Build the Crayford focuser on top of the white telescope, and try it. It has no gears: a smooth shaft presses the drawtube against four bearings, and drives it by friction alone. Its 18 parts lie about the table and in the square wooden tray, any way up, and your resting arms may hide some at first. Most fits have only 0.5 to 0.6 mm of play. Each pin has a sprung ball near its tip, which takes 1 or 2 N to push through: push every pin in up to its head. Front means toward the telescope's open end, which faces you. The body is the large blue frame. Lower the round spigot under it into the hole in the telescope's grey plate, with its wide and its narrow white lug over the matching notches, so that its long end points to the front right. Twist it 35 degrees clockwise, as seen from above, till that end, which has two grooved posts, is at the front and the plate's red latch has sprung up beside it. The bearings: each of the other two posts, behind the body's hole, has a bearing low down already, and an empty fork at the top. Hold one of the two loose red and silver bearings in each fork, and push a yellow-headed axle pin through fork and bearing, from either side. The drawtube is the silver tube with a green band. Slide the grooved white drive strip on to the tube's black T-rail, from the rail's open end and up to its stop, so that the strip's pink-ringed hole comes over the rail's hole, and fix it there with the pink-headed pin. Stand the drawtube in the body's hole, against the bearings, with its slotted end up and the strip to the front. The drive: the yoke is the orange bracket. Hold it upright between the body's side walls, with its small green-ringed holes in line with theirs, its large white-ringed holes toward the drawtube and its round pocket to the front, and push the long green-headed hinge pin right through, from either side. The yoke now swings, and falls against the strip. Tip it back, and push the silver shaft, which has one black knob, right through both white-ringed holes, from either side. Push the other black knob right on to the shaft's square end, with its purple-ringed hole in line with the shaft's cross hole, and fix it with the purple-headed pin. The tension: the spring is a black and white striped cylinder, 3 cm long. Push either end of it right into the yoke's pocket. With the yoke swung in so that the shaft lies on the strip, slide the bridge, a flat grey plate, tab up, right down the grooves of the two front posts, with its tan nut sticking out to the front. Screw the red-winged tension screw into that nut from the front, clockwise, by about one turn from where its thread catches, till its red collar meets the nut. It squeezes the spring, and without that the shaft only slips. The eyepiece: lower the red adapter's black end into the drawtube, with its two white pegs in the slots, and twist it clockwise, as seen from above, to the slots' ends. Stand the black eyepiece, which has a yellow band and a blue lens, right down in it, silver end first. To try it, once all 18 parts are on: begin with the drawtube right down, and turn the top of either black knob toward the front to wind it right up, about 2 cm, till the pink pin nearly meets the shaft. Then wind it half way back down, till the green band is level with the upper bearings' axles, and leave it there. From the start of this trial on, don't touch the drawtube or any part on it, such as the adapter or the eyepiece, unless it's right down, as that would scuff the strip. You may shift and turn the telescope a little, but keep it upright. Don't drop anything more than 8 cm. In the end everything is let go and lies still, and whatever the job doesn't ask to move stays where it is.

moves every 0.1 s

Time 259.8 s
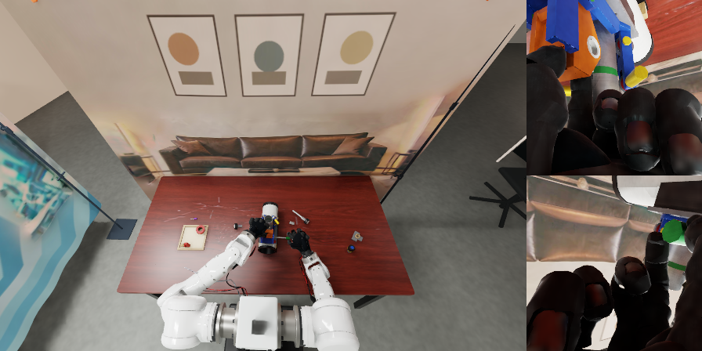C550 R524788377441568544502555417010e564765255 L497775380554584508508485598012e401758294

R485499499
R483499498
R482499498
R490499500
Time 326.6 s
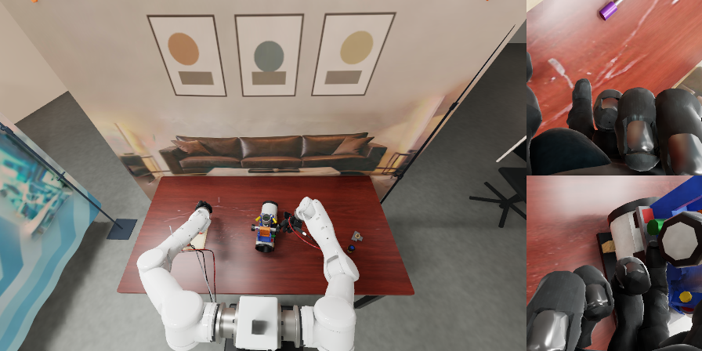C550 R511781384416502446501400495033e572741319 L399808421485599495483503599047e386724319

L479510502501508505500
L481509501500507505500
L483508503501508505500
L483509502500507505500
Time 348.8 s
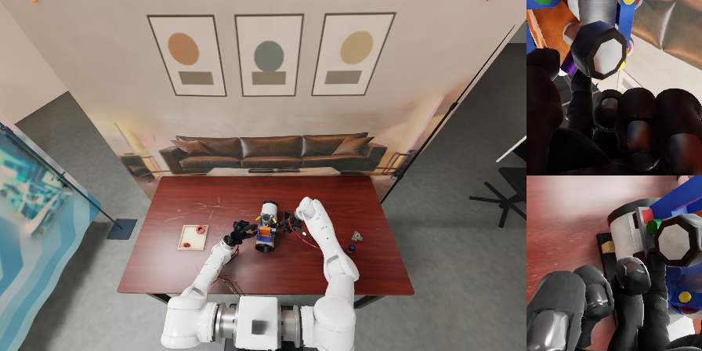C550 R511780384416502446501400495047e572741319 L483776383599511505505425566019e416764293

hold
hold
L495497497500500499540
L491494494501500498540
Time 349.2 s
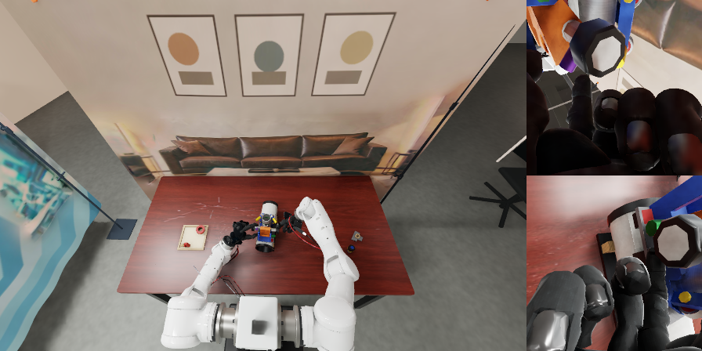C550 R511780384416502446501400495047e572741319 L482776383599510505504425566047e415764292

L483492491501500499535
L479491489500501500519
L473491491497500506509
L472492493495499511500
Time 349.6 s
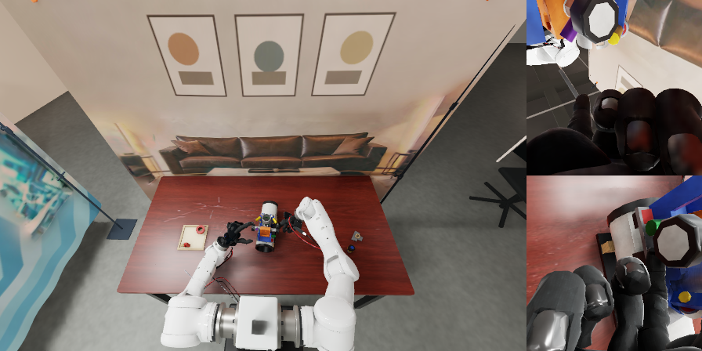C550 R511780384416502446501400495047e572741319 L474772380599514505507427568073e408763286

L471491493494498514500
L471493493492498516500
L472493493492498517500e459477479
L472493494492498518500e459474483
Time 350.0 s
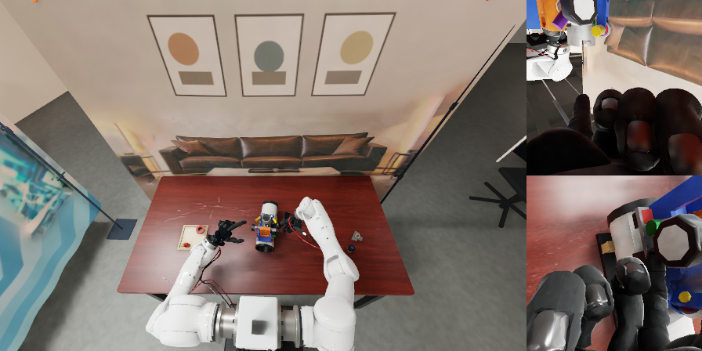C550 R511780384416502446501400495047e572741319 L463770379594535505519438576073e394757277

L473494494492499519500
L473493495492499518500
L473493495492499517500
L473494496492499517500
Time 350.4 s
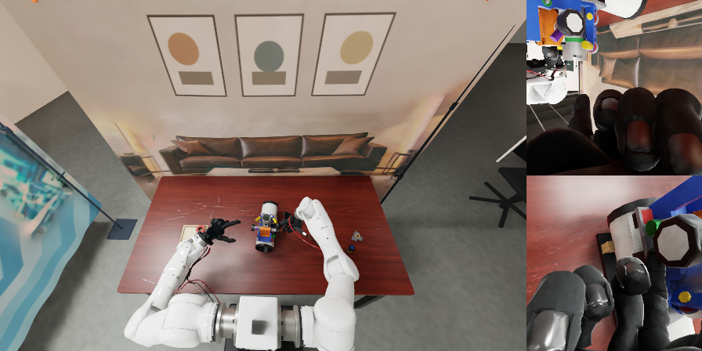C550 R511780384416502446501400495047e572741319 L453767378583556501530454584073e382746273

L474494496492498518500
L474494497492498518500
L475494496492499518500
L475494497492499518500
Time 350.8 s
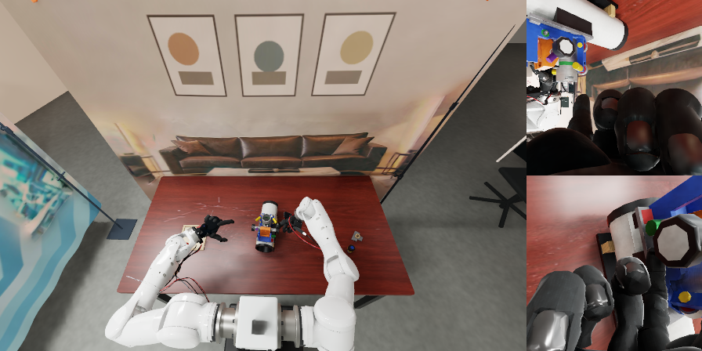C550 R511780384416502446501400495047e572741319 L443766377567574496536473589073e373734273

L476494498492499517500
L479494499493499515500
L485495500496499511500
L488495500497499509500
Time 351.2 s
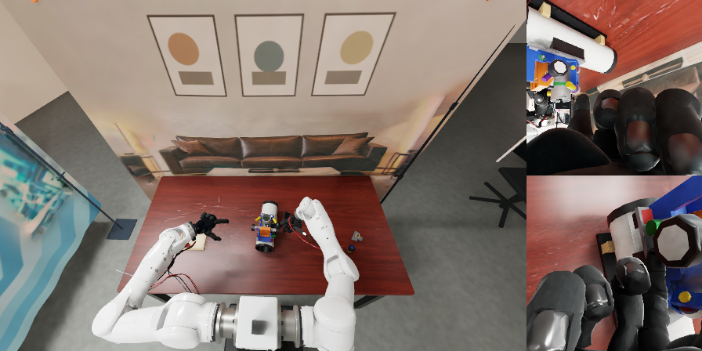C550 R511780384416502446501400495047e572741319 L436764376553585490538487592073e368724275

L490497499496499508500
L491497500497500507500
L492496500498500506500
L495498500499500504500
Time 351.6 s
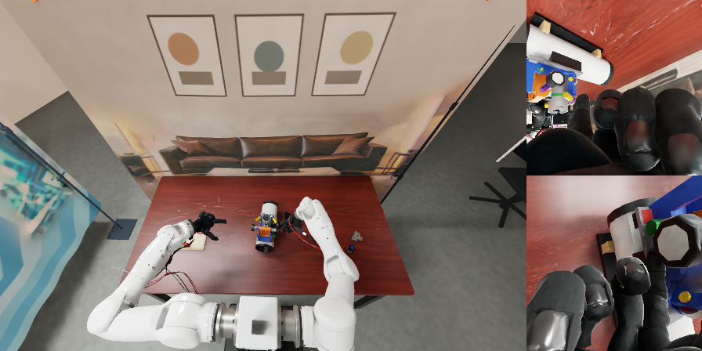C550 R511780384416502446501400495047e572741319 L432763376545588487538494592073e366719276

L495498500498500504500
L494498500497500505500
L493497501498499506500
L496497501499499503500
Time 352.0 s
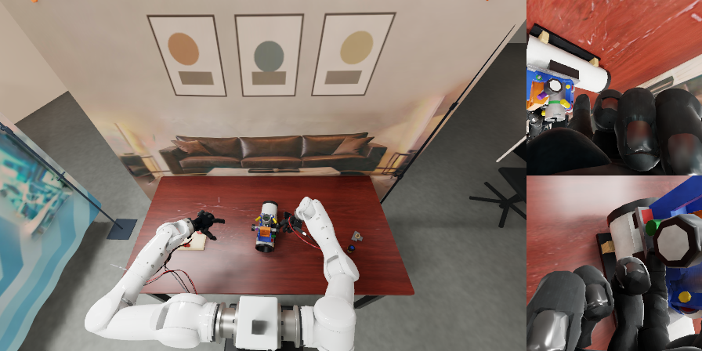C550 R511780384416502446501400495047e572741319 L430763376540590484537500593073e365717277

hold
hold
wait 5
R505500506
R509499512
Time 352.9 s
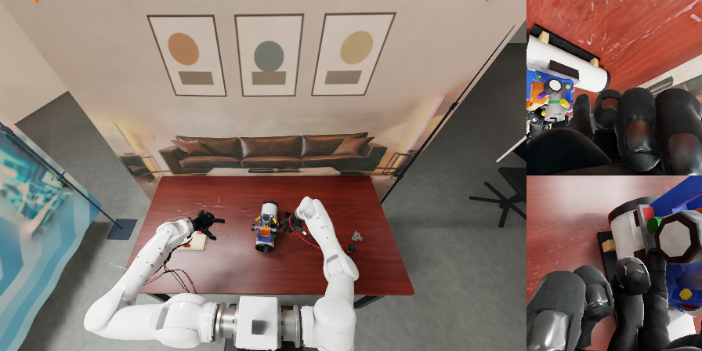C550 R512781385416502446501400495047e571740320 L430763376540590484537500593073e365716277

R515500519
R517501523501499500500
R516505521508499497500
R513507518514500494500e510495499
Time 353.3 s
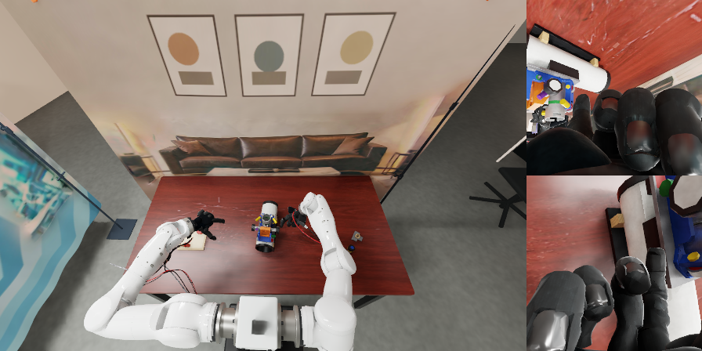C550 R518782393417508445498401487047e569736324 L430763376540590484537500593073e365716277

R512509514517499493500e516500492
R512512512518498493500
R511513511518497493500
R511514510518498493500
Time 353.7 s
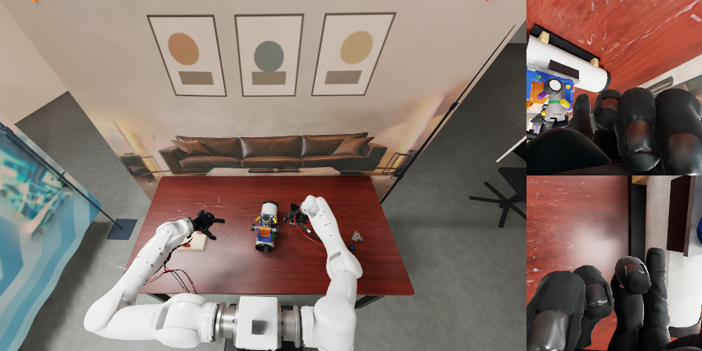C550 R523786399420531449488408462047e575737320 L430763376540590484537500593073e365716277

R510514510518498493500
R510514510518498493500
R509514510518498493500
R509515509518498493500
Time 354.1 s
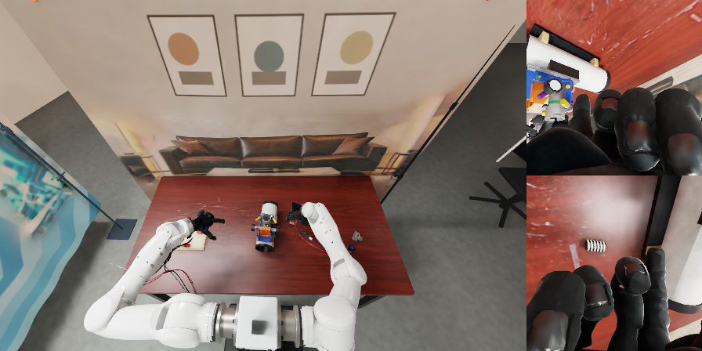C550 R527791404426553458480423439047e578741315 L430763376540590484537500593073e365716277

R509516508518498494500
R509516508517498494500
R510516508517498493500
R509516508518498493500
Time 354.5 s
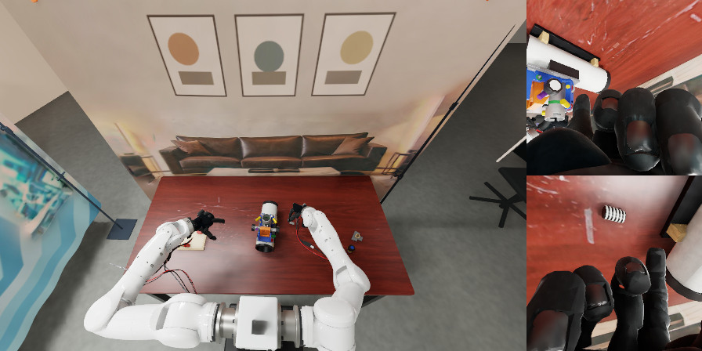C550 R532797409433569473474444421047e581744309 L430763376540590484537500593073e365716277

R508518507518498493500
R508519507517498493500
R508519507517498493500
R508519506516499493500
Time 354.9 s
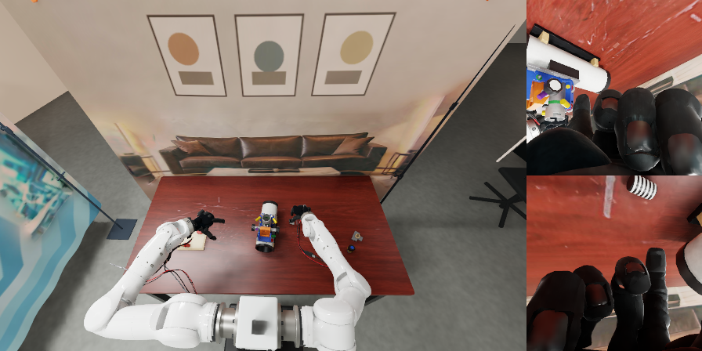C550 R535802413442581491472470409047e581748304 L430763376540590484537500593073e365716277

R506514501509500496500
R504513501508499497500
R504511504510499496500
R504514502509499496500
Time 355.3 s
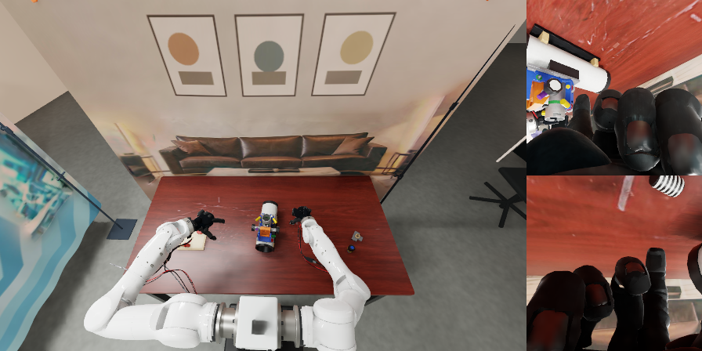C550 R537806415447585503471485405047e581750302 L430763376540590484537500593073e365716277

R502510500505500498500
R502509500503500499500
R501508501503500499500
R501509501503500498500
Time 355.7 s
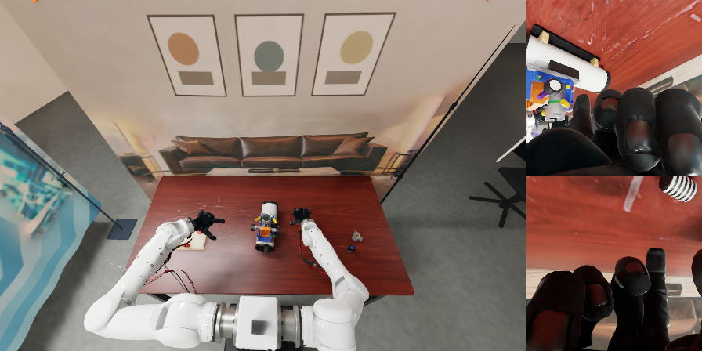C550 R538809416449586508471492405047e580751301 L430763376540590484537500593073e365716277

R501509500503499498500
R501509500503499499500
R502507500
R501505499
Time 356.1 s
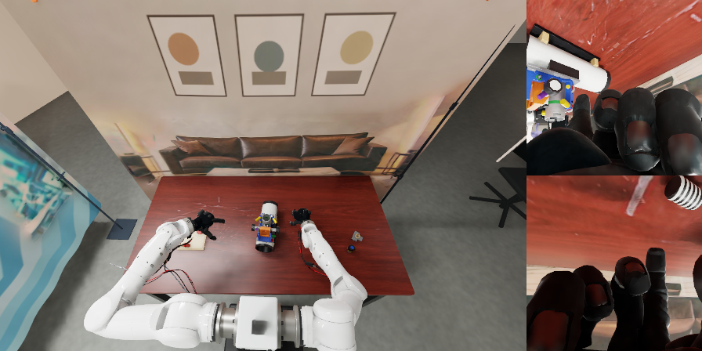C550 R538812416450586510472496404047e578752301 L430763376540590484537500593073e365716277

hold
hold
hold
R499506499500501499481
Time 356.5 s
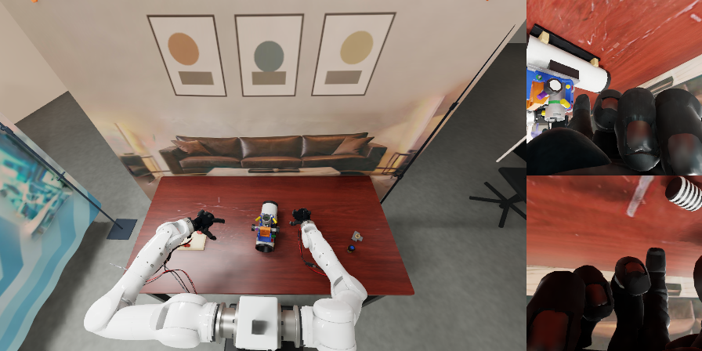C550 R538812416451586511472496404043e578752301 L430763376540590484537500593073e365716277

R499511499500501499481
R499515499500501499492
R500514499
R499509499499501499500
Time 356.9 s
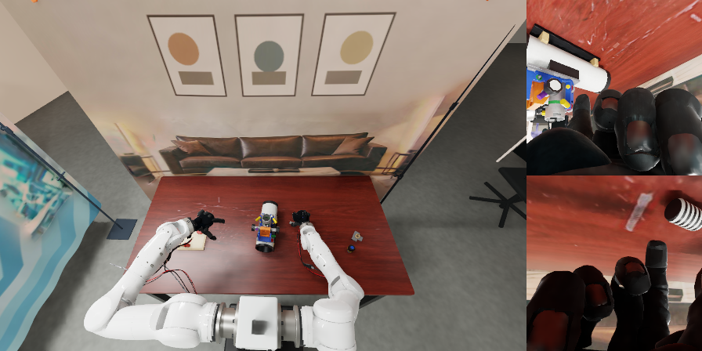C550 R538817416452587511471496404029e576753302 L430763376540590484537500593073e365716277

R499507499
R499507500
R500507501
R500507501
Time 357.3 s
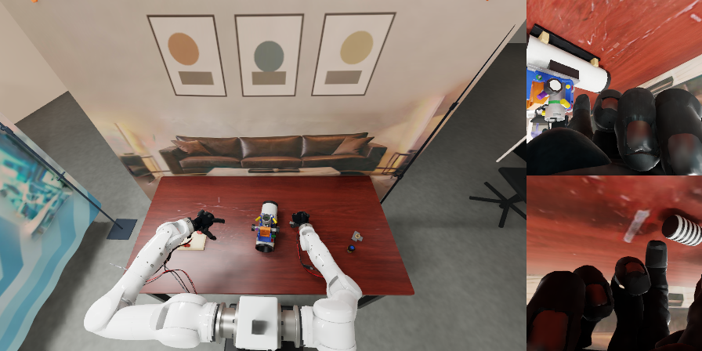C550 R537820415452587511470496405029e574753302 L430763376540590484537500593073e365716277

R500506501
R500507500
R500504501
hold
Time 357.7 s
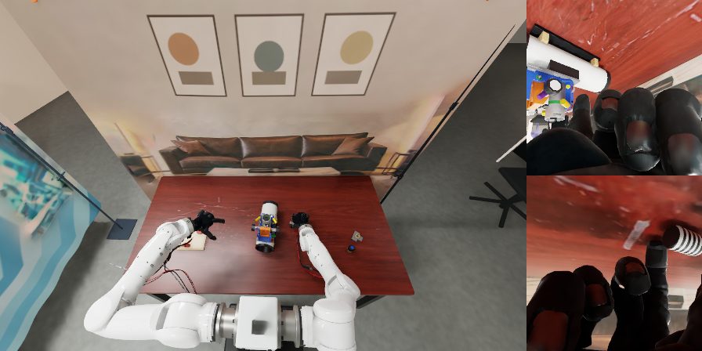C550 R537822416452587511470496405029e573754303 L430763376540590484537500593073e365716277

hold
hold
hold
R500500500500500500479
R500500500500500500479
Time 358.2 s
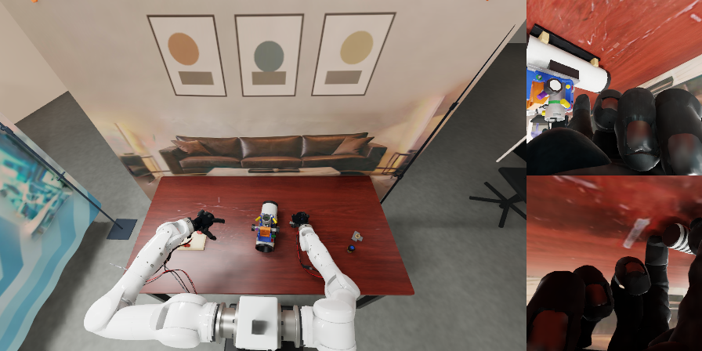C550 R537821416452587511470496405015e573754303 L430763376540590484537500593073e365716277

R501501499500500500494
hold
hold
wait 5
R500491499
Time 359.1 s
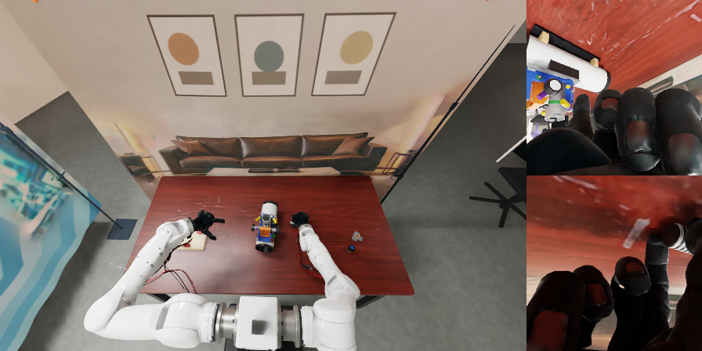C550 R537821415452587511470496405014e573753303 L430763376540590484537500593073e365716277

R499481499
R497467501501498499500
R494458501502496497500
R493449498502492494500
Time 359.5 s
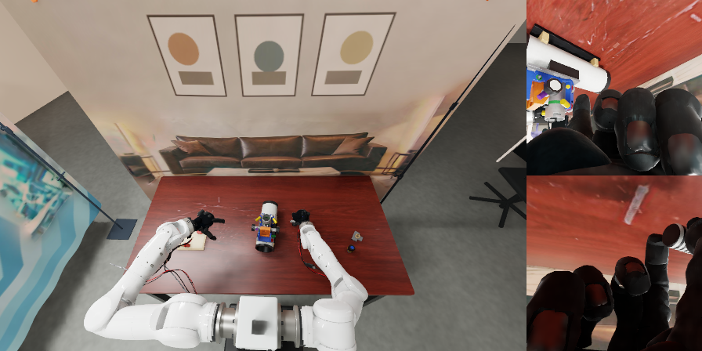C550 R537811414456589508473495404014e580751301 L430763376540590484537500593073e365716277

R490442497502488491500
R489438496502486490500
R487438494502486490500
R486438492502486489500
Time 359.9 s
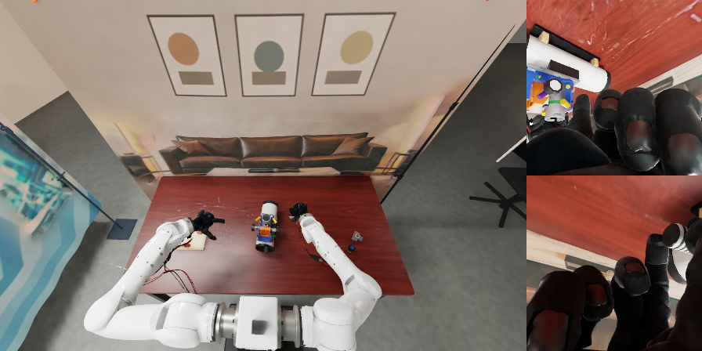C550 R534790410468595500491497401014e590742302 L430763376540590484537500593073e365716277

R484438491502486489500
R482439489502486489500
R481441487502486489500
R478444483502485489500
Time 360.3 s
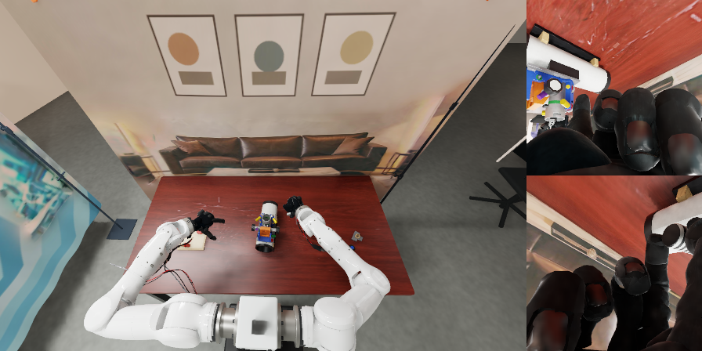C550 R528769404485599494509495401014e595733305 L430763376540590484537500593073e365716277

R475446481502485489500
R470451476502485490500
R468455472502485490500
R468466472501487491500
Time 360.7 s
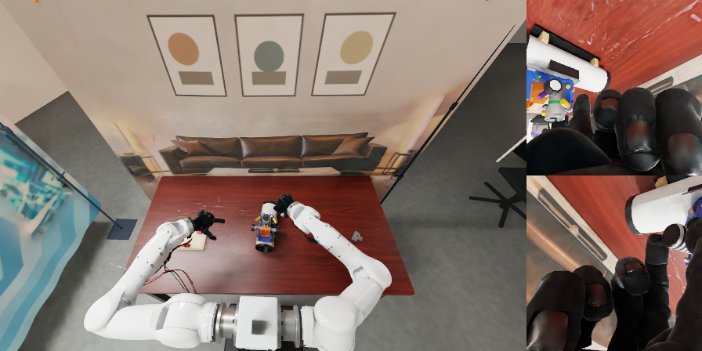C550 R518753394502600492527492404014e594727311 L430763376540590484537500593073e365716277

R470474475502489492500
R472480476501489492500
R472483475501489493500
R471485475501489493500
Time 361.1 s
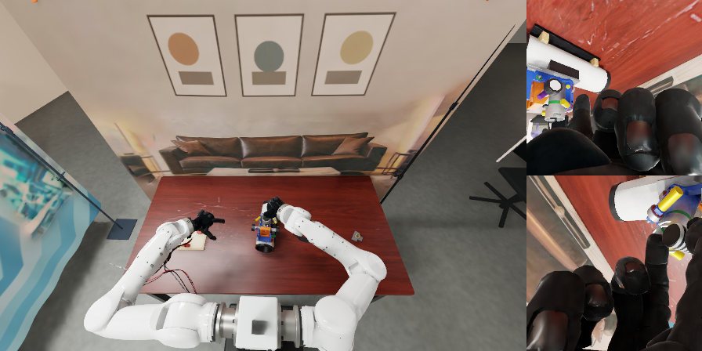C550 R508747384515599493539487409014e590725317 L430763376540590484537500593073e365716277

R471487474501489493500
R474490476501490493500e483500514
R478493480501492494500e484501512
R481494484501493496500
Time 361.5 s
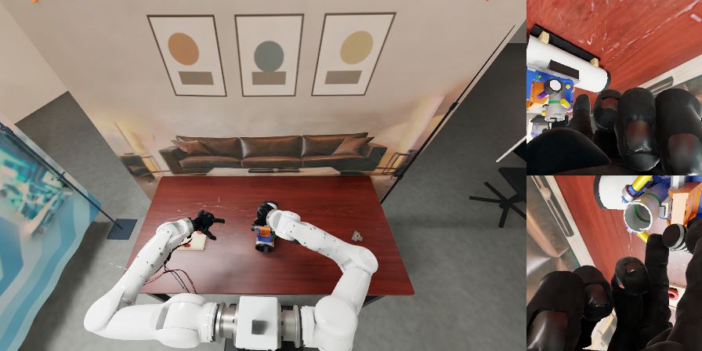C550 R499745376525597494548483414014e585724322 L430763376540590484537500593073e365716277

R485494488501494497500
R490495491501496498500
R491496493501497498500
R491496493501497498500
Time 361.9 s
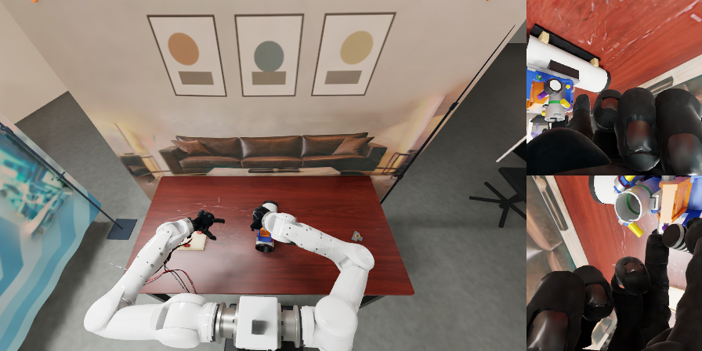C550 R495745373529596496551481416014e582724324 L430763376540590484537500593073e365716277

R491496493501497499500
R492497494501497499500
R493497494501497499500
R493496494501497498500
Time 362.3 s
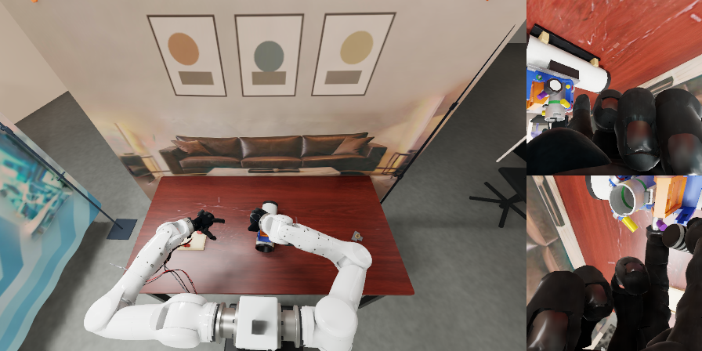C550 R493745370531595497553480418014e580724325 L430763376540590484537500593073e365716277

R494496495501497499500
R495497497
R497497499
R497497499
R497497499
R498497499
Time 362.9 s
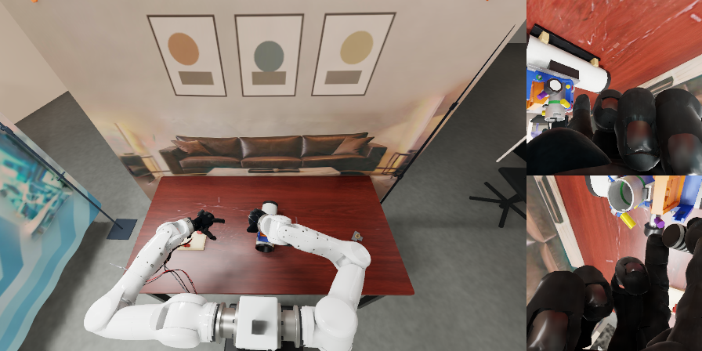C550 R492744369532595498554480418014e579723326 L430763376540590484537500593073e365716277

R498498500
hold
hold
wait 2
Le497486503
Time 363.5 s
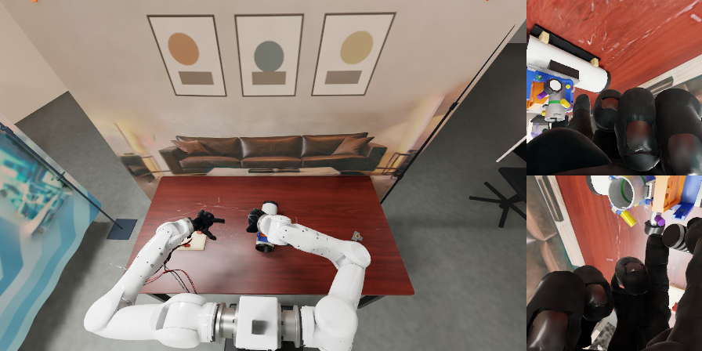C550 R492744369532595498555480419013e579723326 L430762376540590484537500593073e365715278

Le494471506
L498501500e494463508
L498501500e496465509
L497499501e498472507
